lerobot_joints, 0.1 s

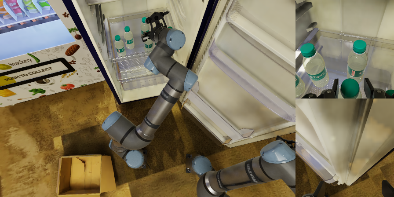R joints -139 -75 -44 -131 111 -45, 142 -443 726, 49 -1 -87, -1 -100 0, 88. L joints 56 -77 39 -73 -46 -58, 650 163 681, 60 43 -67, 54 -84 -5, 43. Camera 31 78 1490, 30 7 -95, 9 -100 -5
{"right_j1.pos": -139.0, "right_j2.pos": -75.0, "right_j3.pos": -43.8, "right_j4.pos": -130.7, "right_j5.pos": 111.3, "right_j6.pos": -44.9, "right_grip.pos": 100, "left_j1.pos": 55.8, "left_j2.pos": -77.1, "left_j3.pos": 39.2, "left_j4.pos": -73.3, "left_j5.pos": -46.3, "left_j6.pos": -57.6, "left_grip.pos": 49}

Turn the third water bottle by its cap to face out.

{"right_j1.pos": -139.0, "right_j2.pos": -75.0, "right_j3.pos": -43.8, "right_j4.pos": -130.7, "right_j5.pos": 111.3, "right_j6.pos": -44.9, "right_grip.pos": 100, "left_j1.pos": 60.6, "left_j2.pos": -84.5, "left_j3.pos": 52.4, "left_j4.pos": -95.1, "left_j5.pos": -58.9, "left_j6.pos": -32.2, "left_grip.pos": 49}
